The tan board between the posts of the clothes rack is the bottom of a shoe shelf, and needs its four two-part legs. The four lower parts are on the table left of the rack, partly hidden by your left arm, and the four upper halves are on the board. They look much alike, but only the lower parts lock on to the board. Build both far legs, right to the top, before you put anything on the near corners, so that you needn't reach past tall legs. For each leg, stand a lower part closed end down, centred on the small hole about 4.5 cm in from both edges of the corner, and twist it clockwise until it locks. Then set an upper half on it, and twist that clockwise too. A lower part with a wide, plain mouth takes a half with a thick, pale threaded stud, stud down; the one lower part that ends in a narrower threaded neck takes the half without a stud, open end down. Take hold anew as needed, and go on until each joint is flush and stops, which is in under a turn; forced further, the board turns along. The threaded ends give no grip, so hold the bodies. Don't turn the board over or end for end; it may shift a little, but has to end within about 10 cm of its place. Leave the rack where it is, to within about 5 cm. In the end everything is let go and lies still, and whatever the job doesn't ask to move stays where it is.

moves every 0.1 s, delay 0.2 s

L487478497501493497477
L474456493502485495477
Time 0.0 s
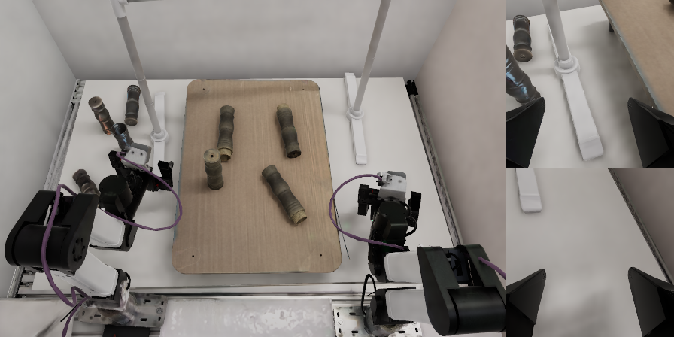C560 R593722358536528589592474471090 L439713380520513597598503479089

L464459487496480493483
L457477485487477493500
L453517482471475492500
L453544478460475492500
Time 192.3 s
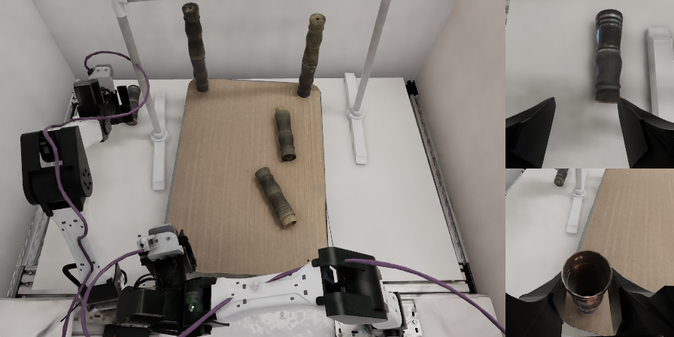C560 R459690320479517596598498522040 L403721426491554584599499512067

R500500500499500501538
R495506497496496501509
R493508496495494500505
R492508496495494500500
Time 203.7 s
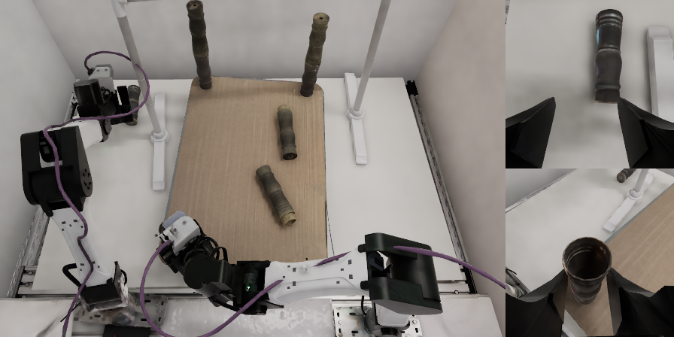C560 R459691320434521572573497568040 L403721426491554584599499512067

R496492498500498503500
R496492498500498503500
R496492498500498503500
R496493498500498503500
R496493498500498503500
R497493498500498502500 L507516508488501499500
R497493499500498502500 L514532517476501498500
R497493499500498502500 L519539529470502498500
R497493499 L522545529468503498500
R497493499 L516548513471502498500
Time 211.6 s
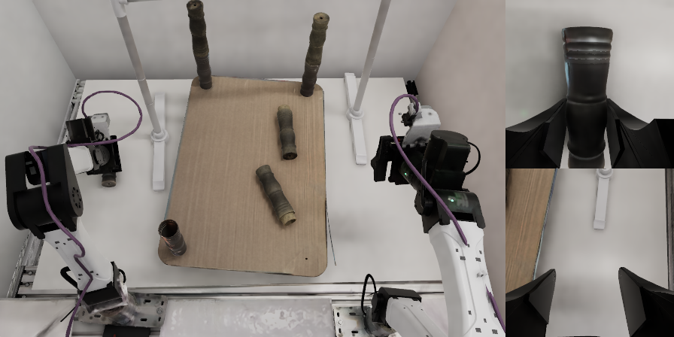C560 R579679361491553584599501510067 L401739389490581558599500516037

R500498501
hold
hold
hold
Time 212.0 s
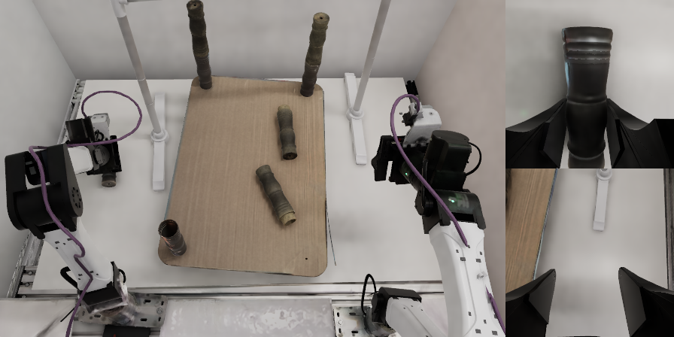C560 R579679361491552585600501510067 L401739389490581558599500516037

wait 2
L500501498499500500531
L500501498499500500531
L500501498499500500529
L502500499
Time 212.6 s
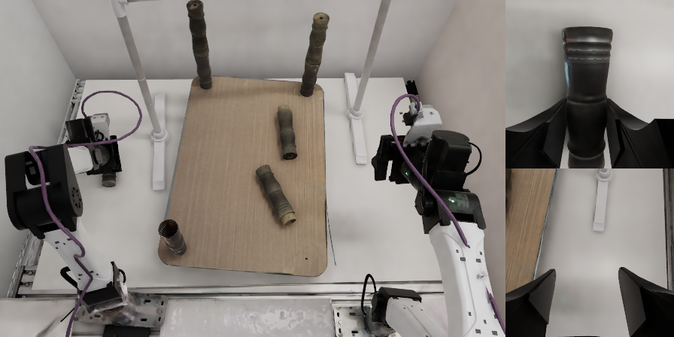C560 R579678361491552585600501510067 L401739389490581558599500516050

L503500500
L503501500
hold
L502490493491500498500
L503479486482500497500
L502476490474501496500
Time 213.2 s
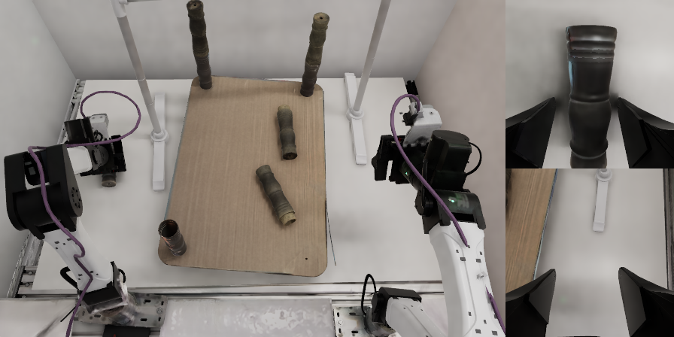C560 R579678361491552585600501510067 L400739388490581558599500517066

L500474501472501497500
L498480510472502498500
L500488507470502498500
L500492504469502498500
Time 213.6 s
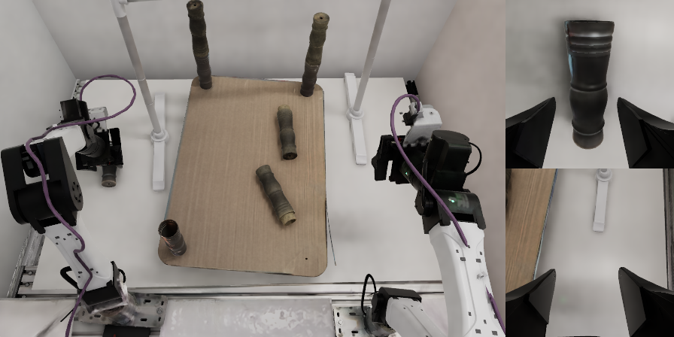C560 R579678361491552585600501510067 L401734388496593538599498516066

L498492505470502499500
L497498505476502500500
L497505503481502501500
L498508497486502502500
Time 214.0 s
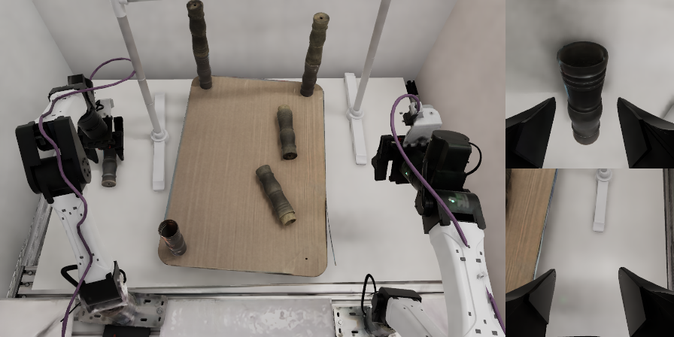C560 R579678361491552585600501510067 L401735393502599510599497515066

L497507499491501502500
L496502503496501503500
L495497508500501504500
L495495510502501504500
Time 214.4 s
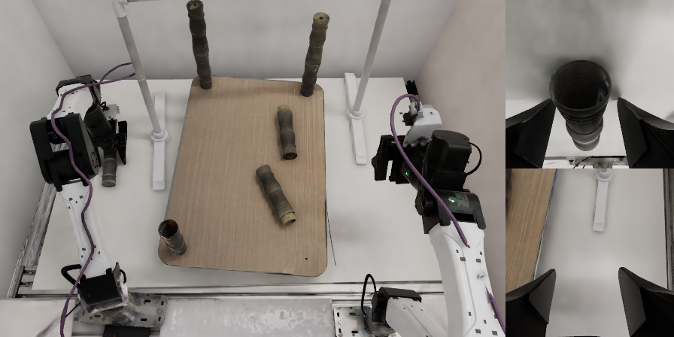C560 R579678361491552585600501510067 L401740392505600493599496515066

L495495510503501504500
L495495510503501504500
L495495510503501505500
L495495510503501504500
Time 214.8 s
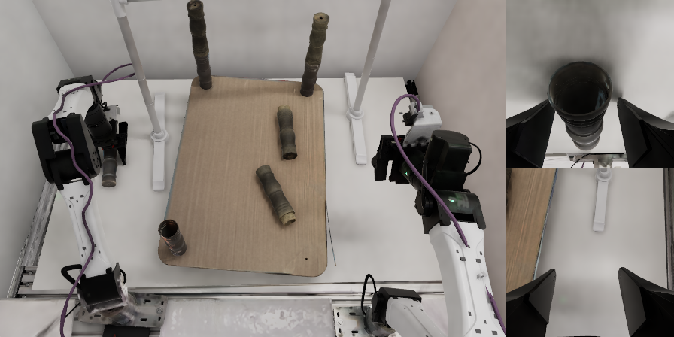C560 R579678361491552585600501510067 L401741392505599491599496515066

L495495511504501504500
L495494510504501504500
L496495508503501503500
L497496507503501502500
L498496506503501501500
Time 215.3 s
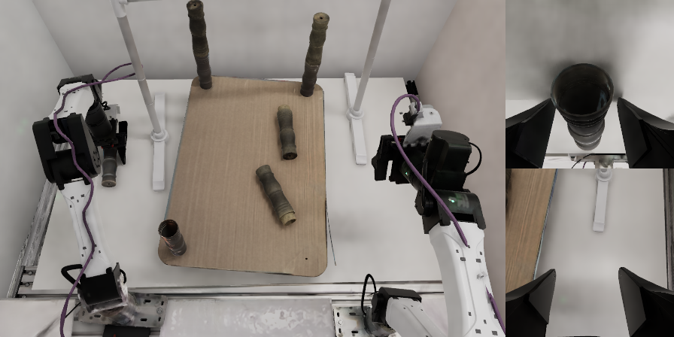C560 R579678361491552585600501510067 L401740393503600491599498514066

L499498503
hold
hold
L500499500501500500460
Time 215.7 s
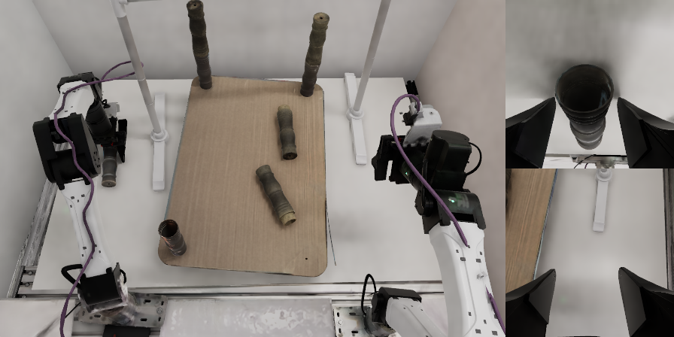C560 R579678361491552585600501510067 L400740394502600492599500514066

L500499500500500500460
L500499500500499500460
L500499499500499500461
L500499499500499500461
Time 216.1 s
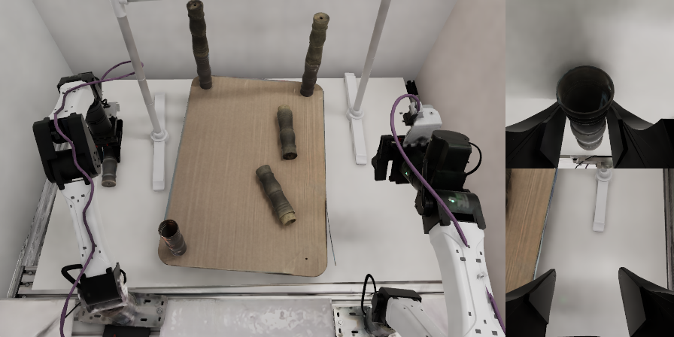C560 R579678361491552585600501510067 L400740394501600493599500513040

L501499499500500500461
L499464506509500502490
L497429513518499504490
L496405519526499506490
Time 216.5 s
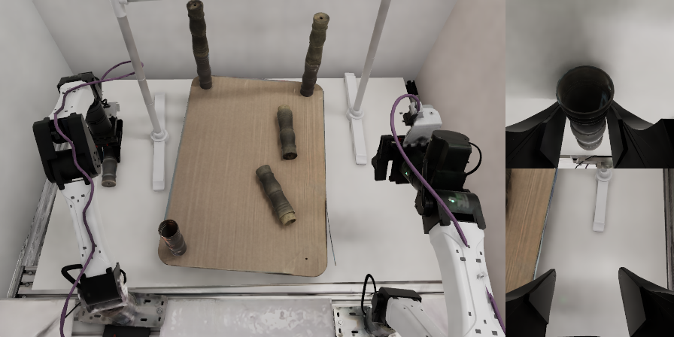C560 R579678361491552585600501510067 L400740394501600493599500513040

L495389526532499507490
L506399513530500506490
L517419499525501504490
L536449479518502500490
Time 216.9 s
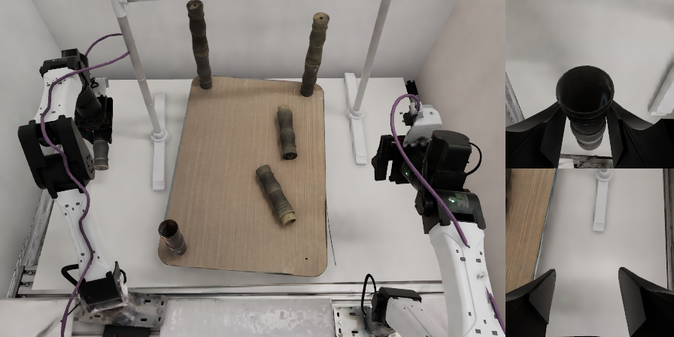C560 R579678361491552585600501510067 L399715399496599516599502513040

L551466469514503498490
L559473464513503497490
L560471466515503497490
L557469469517502497490
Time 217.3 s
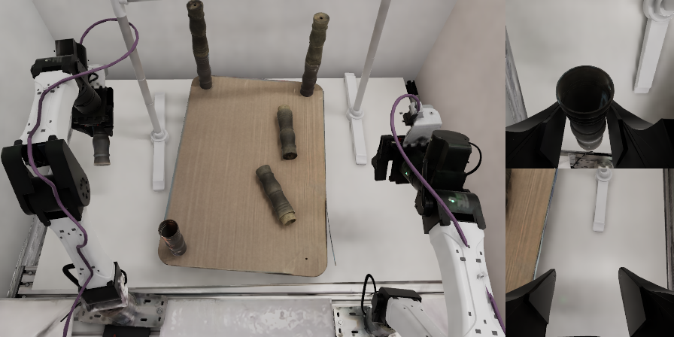C560 R579678361491552585600501510067 L409700390495595530600503510040

L555469469517501496490
L553471470517500496490
L553474470516500496490
L552478469515499497490
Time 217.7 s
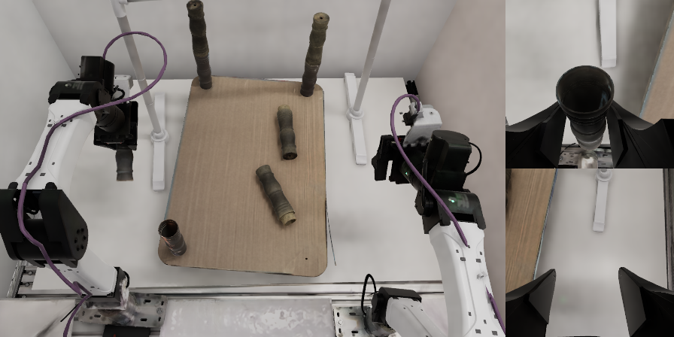C560 R579678361491552585600501510067 L429692375500592540600499502040

L552480469515498497490
L552484470515497497490
L551487471514496497490
L552494473514496498490
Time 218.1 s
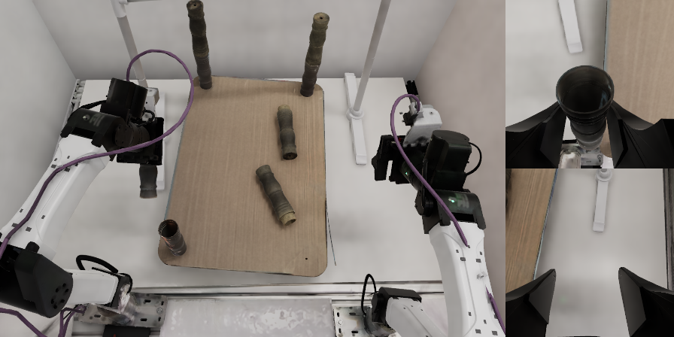C560 R579678361491552585600501510067 L447686362505586551600498494040

L553499475513495500490
L555496473516495499490
L555489472519495496490
L555485470521495494490
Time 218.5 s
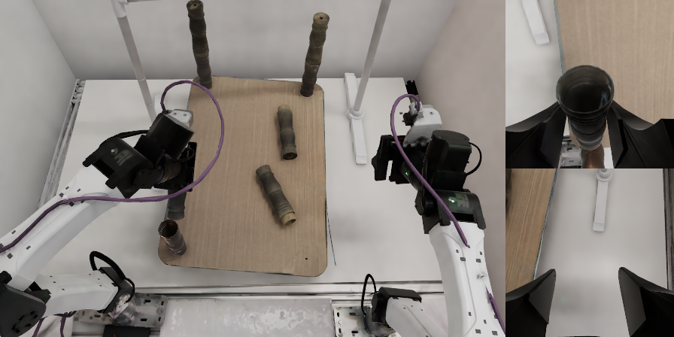C560 R579678361491552585600501510067 L463685350509582557599499487040

L555485469521494493490
L556487468520494493490
L558486467520495493490
L557483467520496492490
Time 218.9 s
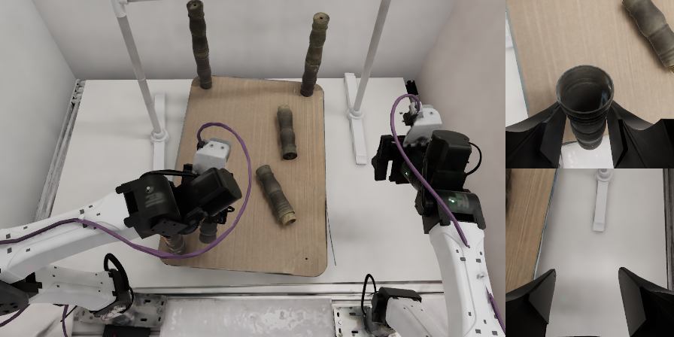C560 R579678361491552585600501510067 L485682334517571568597499477040

L556483467520497491490
L547487472518497493490
L539491477516498495490
L525493487513497497490
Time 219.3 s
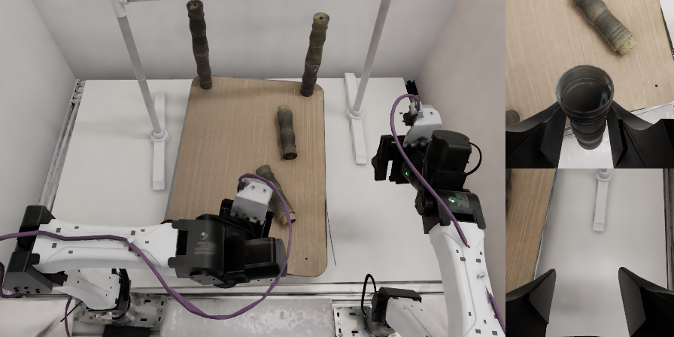C560 R579678361491552585600501510067 L504682318524561576595499470040

L516494494511497498490
L508492501509496498490
L504491505508496498490
L503490507507497498490
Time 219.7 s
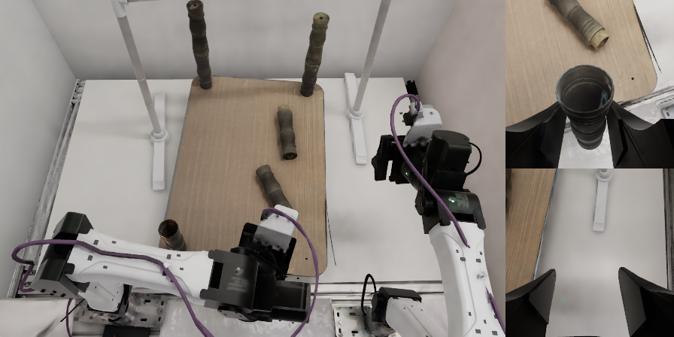C560 R579678361491552585600501510067 L512683311526555579595501468040

L503491507506497498490
L504491507506498498490
L504491507506498498490
L503492506505498498490
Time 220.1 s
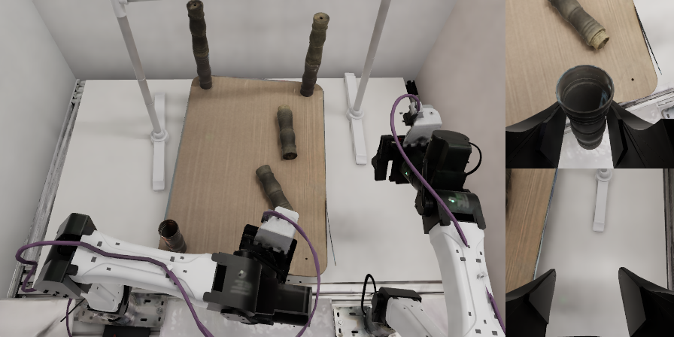C560 R579678361491552585600501510067 L512683311525554580595501469040

L502495505504498499490
L501497503
hold
hold
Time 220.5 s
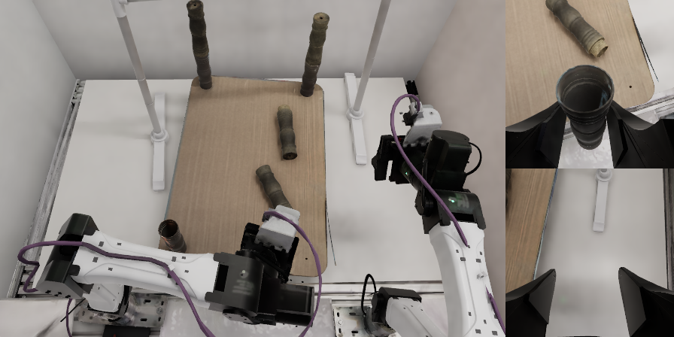C560 R579678361491552585600501510067 L513681312525550583596501471040

hold
hold
hold
L522493506509500495490
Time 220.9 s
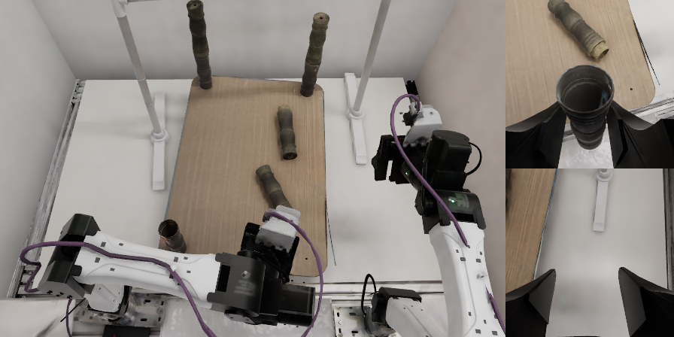C560 R579678361491552585600501510067 L513681313524549584596502472040

L544486513519500490490
L557485516525500489490
L560487516526500489490
L550487514522500490490
L542487512519500492490
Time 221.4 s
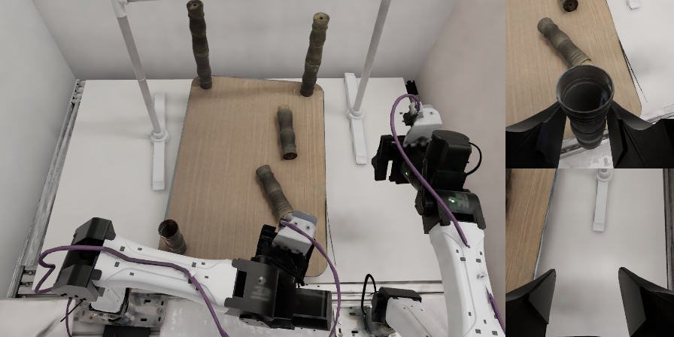C560 R579678361491552585600501510067 L521680315526538589596501471040

L532491511516499494490
L529493511514499495490
L522499511510499497490
L516502511508499498490
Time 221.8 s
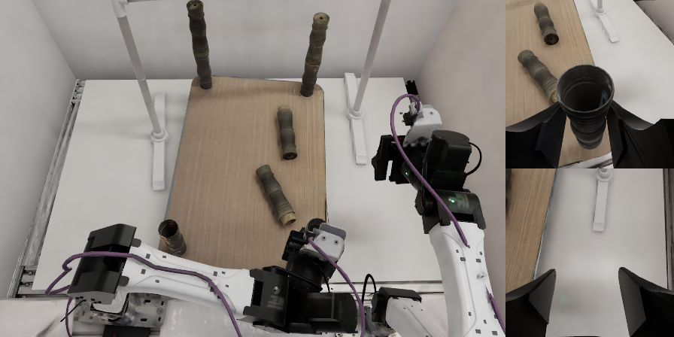C560 R579678361491552585600501510067 L535677317531518593595500469040

L510504509505500498490
L505507506
L503507505
L503505504
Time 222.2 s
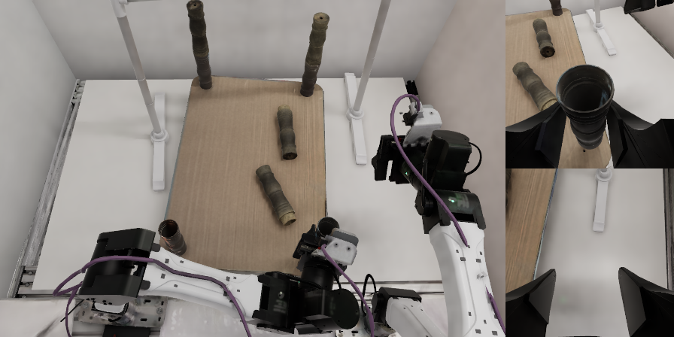C560 R579678361491552585600501510067 L540678319530508595595502470040

L503505504
L502506504
L502507504
L502508504
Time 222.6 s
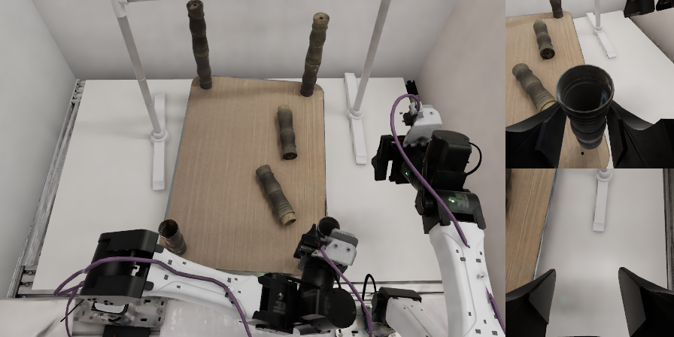C560 R579678361491552585600501510067 L540678319529506595596501471040

L502508503
L503506502
L504503499
L504501498
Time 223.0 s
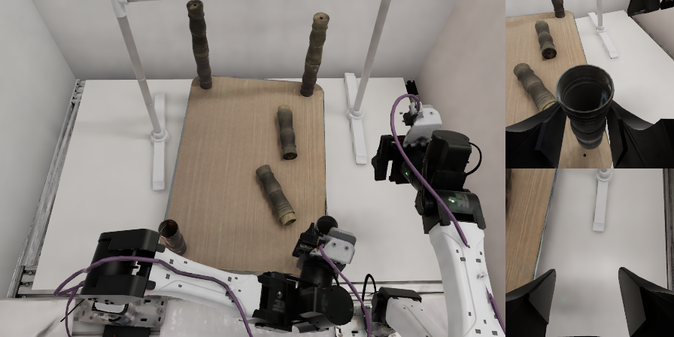C560 R579678361491552585600501510067 L540679320528506596596501472040

L503500499
hold
hold
hold
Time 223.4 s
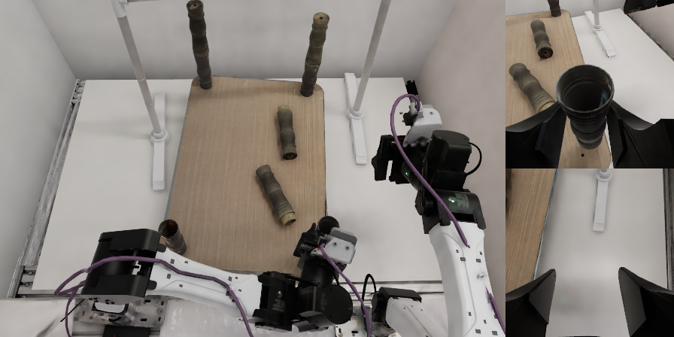C560 R579678361491552585600501510067 L541680320530507595595501469040

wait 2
L493502493500499500504
L486505486
L487511486
L489514489
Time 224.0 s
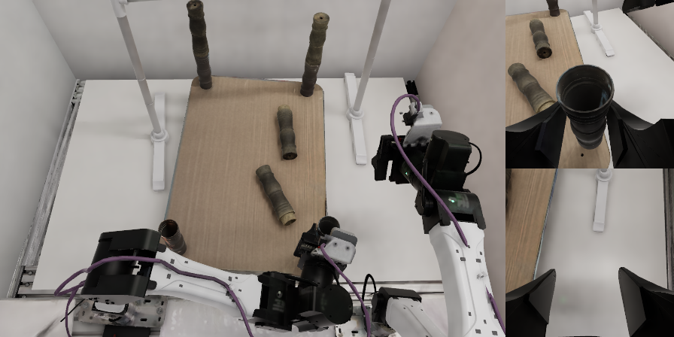C560 R579678361491552585600501510067 L541680320531507595595501469040

L493513492
L494514495500498497500
L495517496500498497500
L496520496500498497500
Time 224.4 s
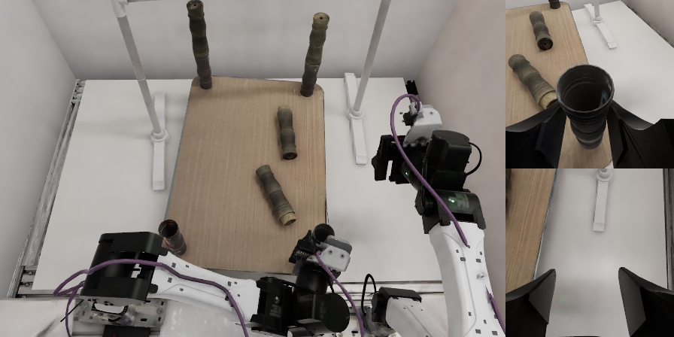C560 R579678361491552585600501510067 L539684318531508595595503468040

L500514495500500497500
L503507494499501496500
L507500492500511496500
L511496490500520496500
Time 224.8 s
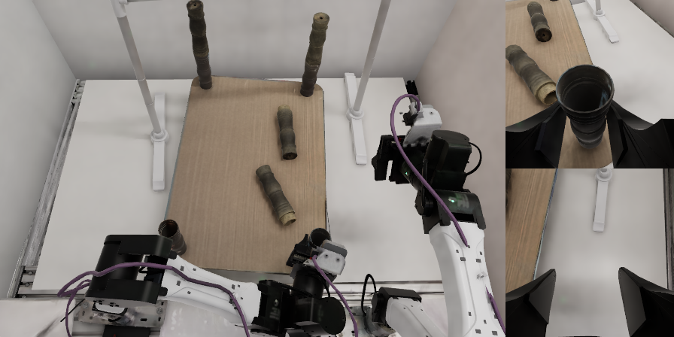C560 R579678361491552585600501510067 L538691318531509595595504469040

L512496488500530496500
L514495485500538498500
L516496483500543499500
L517497482500545499500
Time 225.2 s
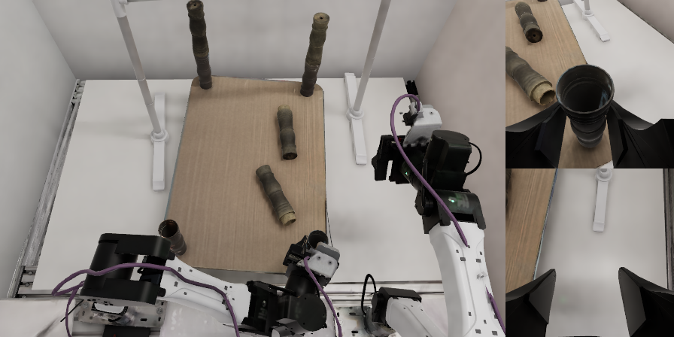C560 R579678361491552585600501510067 L538692317543508590590502457040

L516498479500546499500
L515499477499547499500
L513499474499548500500
L511500472499548500500
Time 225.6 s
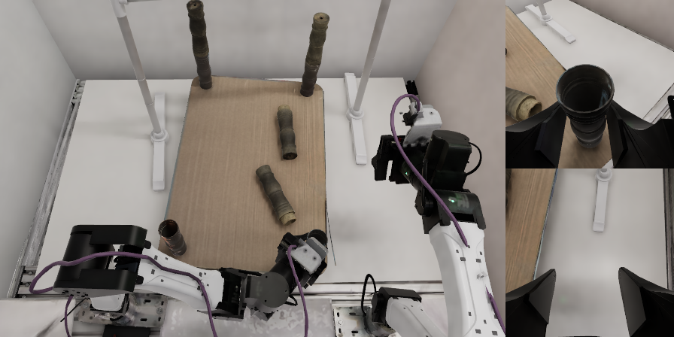C560 R579678361491552585600501510067 L539692317570508571571501429040

L508501471499548500500
L505500470499547499500
L502499469499547499500
L500499468499546499500
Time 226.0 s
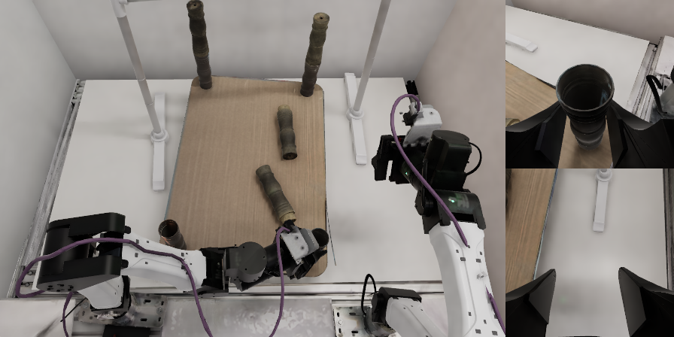C560 R579678361491552585600501510067 L540693316591509541541501409040

L498498468499546499500
L496497468499546499500
L495496470499547499500
L497496471499547499500
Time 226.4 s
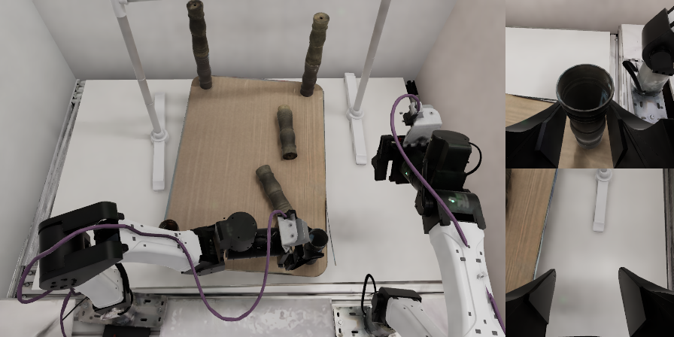C560 R579678361491552585600501510067 L540694315599510511511500401040

L496496472498547500500
L494496473498547500500
L492496475498546500500
L491496477498544500500
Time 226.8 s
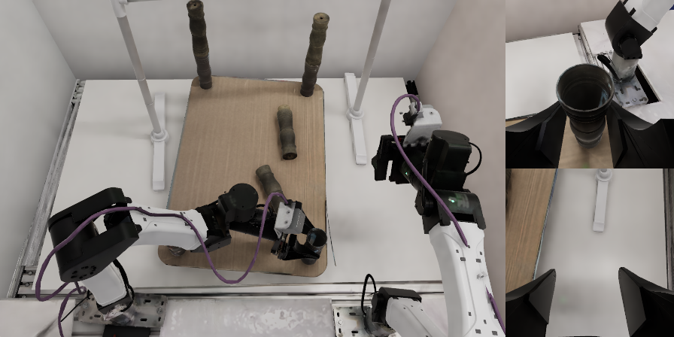C560 R579678361491552585600501510067 L540694314597509477477499403040

L490495479498540500500
L490495482497536500500
L493493486498529500500
L497491490499525499500
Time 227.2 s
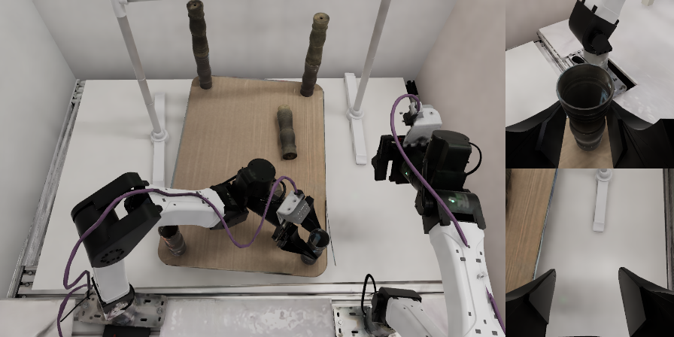C560 R579678361491552585600501510067 L540694313581509442442498419040

L497491490499518499500
L495491490499513498500
L493491489498509498500
L493491490498508498500
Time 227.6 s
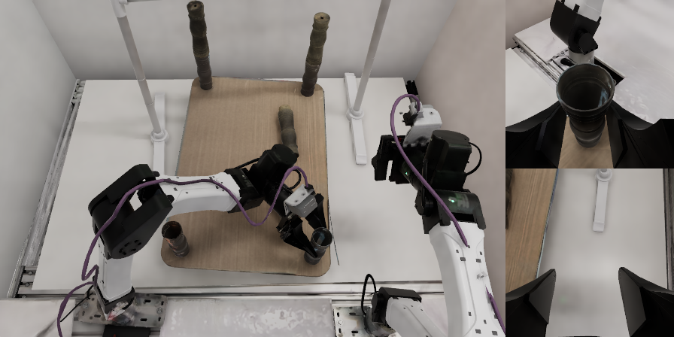C560 R579678361491552585600501510067 L541694313570510429429497430040

L494491491497507499500
L494491491497506499500
L495491491496506499500
L495491492496506499500
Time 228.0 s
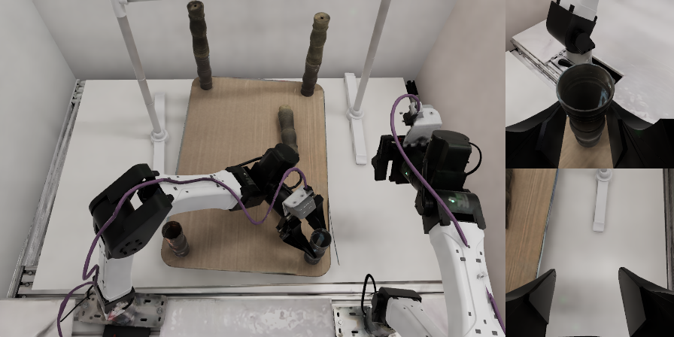C560 R579678361491552585600501510067 L541694312568511428427500431040

L495491492496505499500
L496491493497505499500
L498491495498504498500
L499492497499503498500
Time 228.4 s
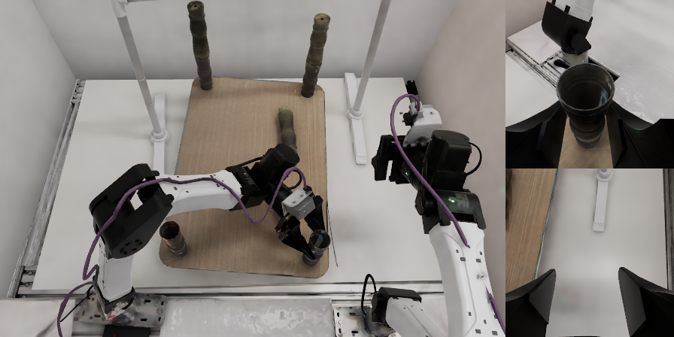C560 R579678361491552585600501510067 L540694311567510426426497433040

L499492498500502498500
L500492499
L500492499
L501492500
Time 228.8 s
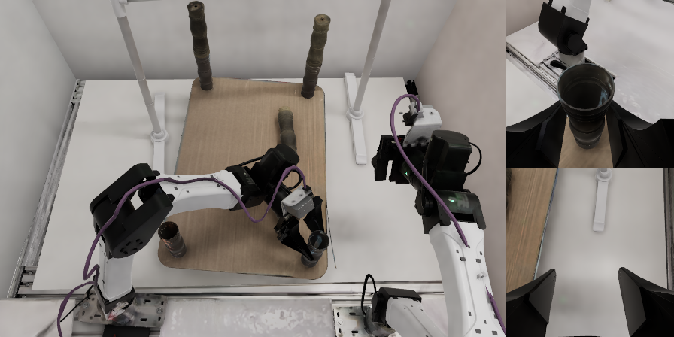C560 R579678361491552585600501510067 L539694311566509425425496434040

L501492500
L502493500501501497500
L502493501502501497500
L502493501502501497500
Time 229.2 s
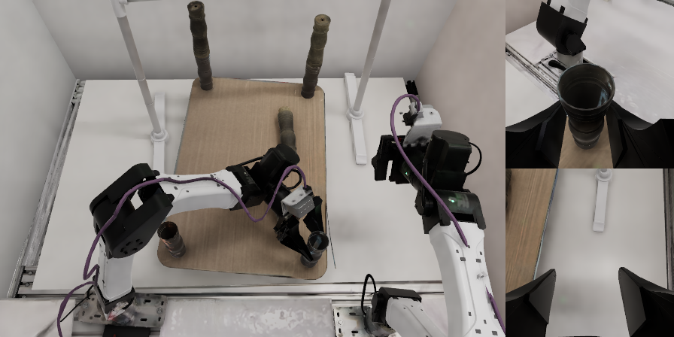C560 R579678361491552585600501510067 L539694311565509425425495434040

L502494501502500497500
L501496500502500496500
L500497500502500496500
L500498500502500497500
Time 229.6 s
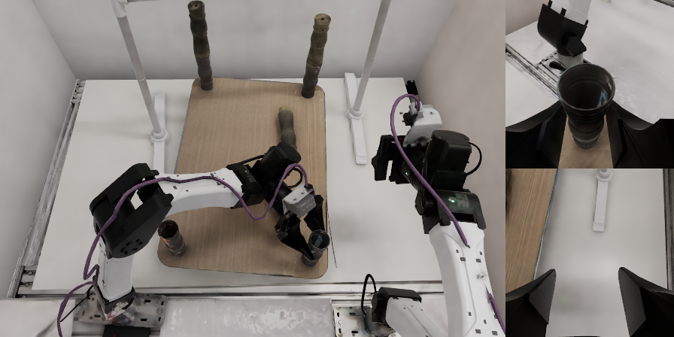C560 R579678361491552585600501510067 L539693311565509425425494434040

L499499499501501497500
hold
hold
hold
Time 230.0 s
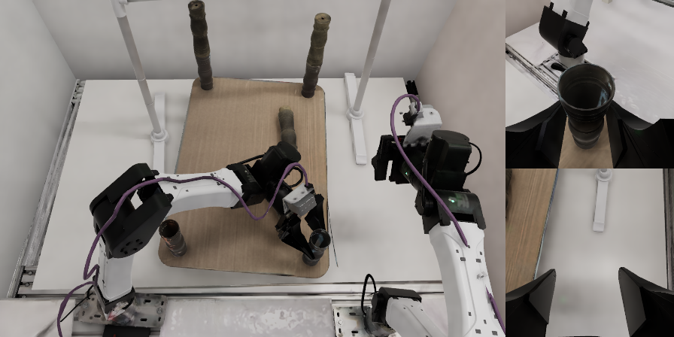C560 R579678361491552585600501510067 L540692311565508425425495434040

hold
L500498499
L500498499
L500498499
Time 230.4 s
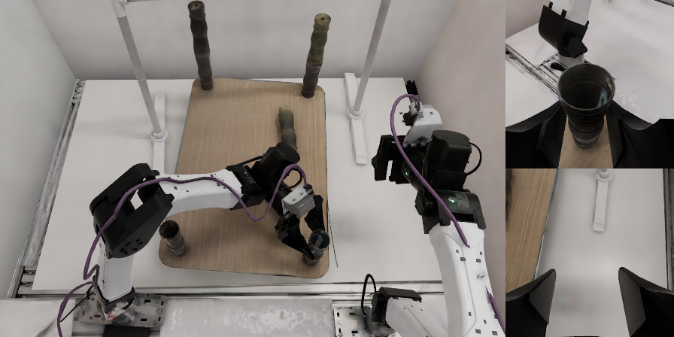C560 R579678361491552585600501510067 L539693311565508425425496434040

L499498499501500499540
L499498499501500499540
L500501500500499501538
L504516505499494509510
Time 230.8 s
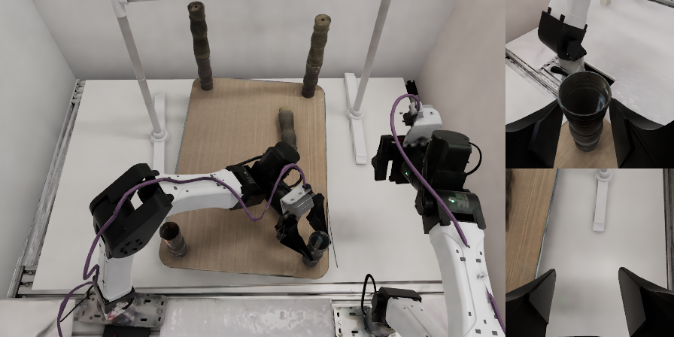C560 R579678361491552585600501510067 L539690310563505422422501437062

L507529508497491513506
L508531509497490515500
L508531509498489515500
L508529509498490514500
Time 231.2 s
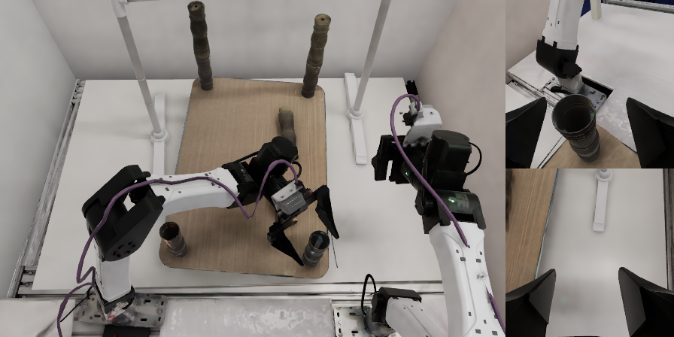C560 R579678361491552585600501510067 L537684308558501419419509442086

L513521515500478511500
L517510520503468508500
L515503521504459506500
L515486522506455502500
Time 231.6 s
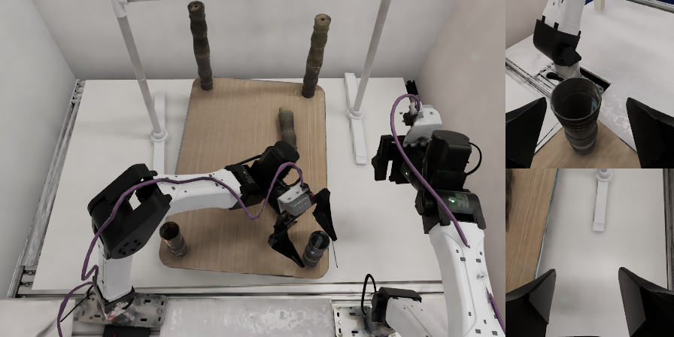C560 R579678361491552585600501510067 L538692310564506423423497436086

L513472523509453498500
L511469525509451497500
L507474526507450498500
L504480528505449499500
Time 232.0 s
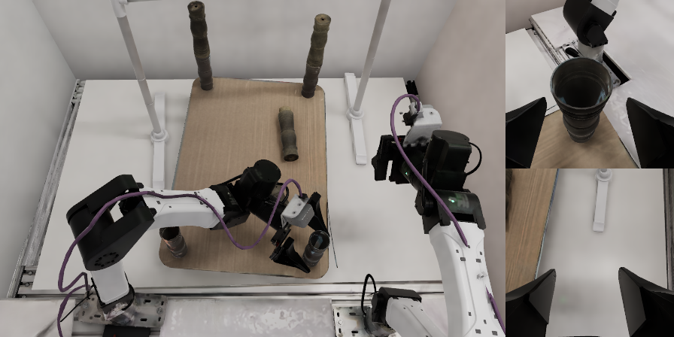C560 R579678361491552585600501510067 L540695311585516449449493414086

L501481529504449499500
L498480530504448498500
L495479530503448497500
L492480530502448497500
